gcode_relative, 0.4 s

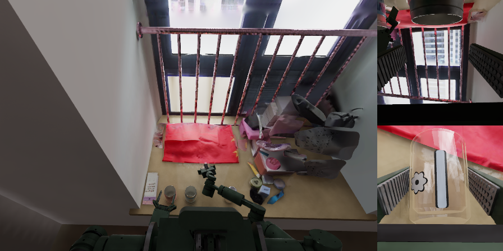R 620 -79 28, 61 2 -79, 25 -95 17, 69. L 363 188 166, 97 -19 -14, 19 98 2, 83. Camera -74 51 1304, 67 1 -74, 2 -100 0

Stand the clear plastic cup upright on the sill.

T1 G91 G1 X-1.6 Y0.1 Z28.9 A0.0 B0.0 C0.0 S63.2
T2 G91 G1 X0.0 Y0.0 Z0.0 A0.0 B0.0 C0.0 S85.0
